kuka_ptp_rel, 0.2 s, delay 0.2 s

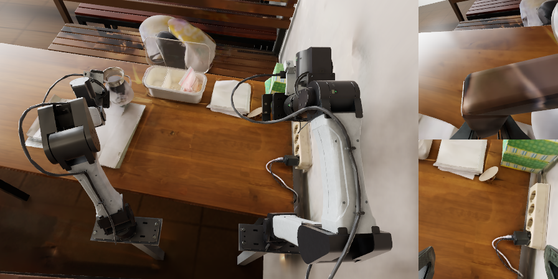R joints 5 71 91 -77 0 0, 273 -204 303, 54 4 -84, 9 -100 1, 97. L joints 24 109 55 29 2 19, 478 435 100, 85 33 -42, 22 -93 -28, 18. Camera -148 -18 823, 52 1 -86, 6 -100 3

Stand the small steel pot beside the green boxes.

R: GRIP(97.4)
L: PTP_REL {A1 -1.23, A2 5.47, A3 7.79, A4 -2.11, A5 -2.30, A6 -0.90}
L: GRIP(0.0)
